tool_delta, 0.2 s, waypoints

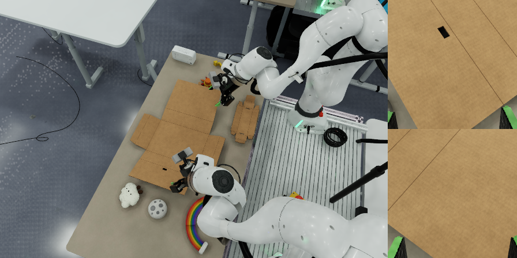R 94 1054 801, -57 82 -2, -30 -19 93, 89. L -50 1056 390, -42 84 34, 77 13 63, 89. Camera 1169, 0 86 51, 100 0 0

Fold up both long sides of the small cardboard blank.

R496500498498497506500 L503512499498500503500
